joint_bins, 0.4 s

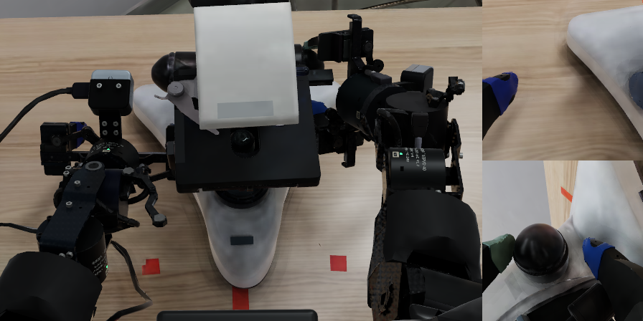R joints 36 -3 17 41 73 -19 -24, 473 -81 122, 74 40 -54, -59 0 -81, 63. L joints -29 -6 19 43 -16 9 11, 438 137 63, 80 -3 -60, -4 -100 -1, 99. Camera -70 9 818, 52 -1 -85, -2 -100 0

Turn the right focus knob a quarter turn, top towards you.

157 131 126 112 122 70 127 163 128 128 128 128 128 128 128 255
